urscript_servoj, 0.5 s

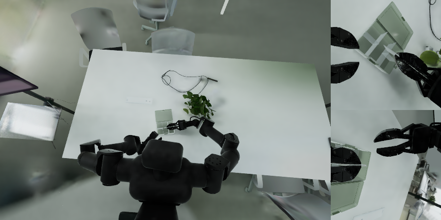R joints -37 -41 80 -71 -14 -30 38, 313 -21 116, -11 86 -51, 94 25 22, 2. L joints -14 55 -76 -124 53 25 36, 226 57 91, 45 -42 -79, -64 -77 4, 30. Camera 67 -8 1360, 31 2 -95, 7 -100 0
servoj([-0.6456, -0.7179, 1.4020, -1.2452, -0.2483, -0.5295, 0.6670]) # right
rq_move(251) # right
servoj([-0.2461, 0.9557, -1.3300, -2.1589, 0.9251, 0.4394, 0.6323]) # left
rq_move(182) # left

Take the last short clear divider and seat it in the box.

servoj([-0.7660, -0.8711, 1.4178, -1.5232, 0.2111, -0.5355, 0.5484]) # right
rq_move(255) # right
servoj([-0.5253, 0.9623, -1.3980, -1.9281, 0.6136, 0.3387, -0.1268]) # left
